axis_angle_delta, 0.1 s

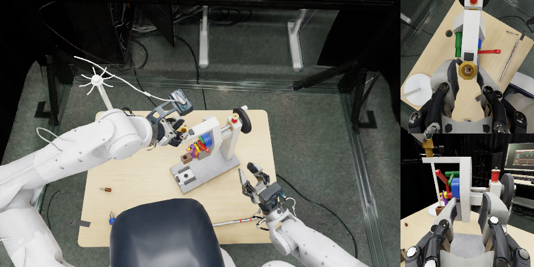R 351 -210 340, 80 53 28, 56 -83 0, 33. L 430 -17 444, 40 -59 -70, -83 -55 -1, 27. Camera 17 -44 1255, 44 -3 -90, -1 -100 2

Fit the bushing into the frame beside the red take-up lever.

right position: 0.0 0.0 0.0; rotation: 0.22 -0.96 0.19 0.1; gripper: 3.3
left position: 0.1 0.1 -0.7; rotation: 0.40 0.84 0.37 0.4; gripper: 0.0
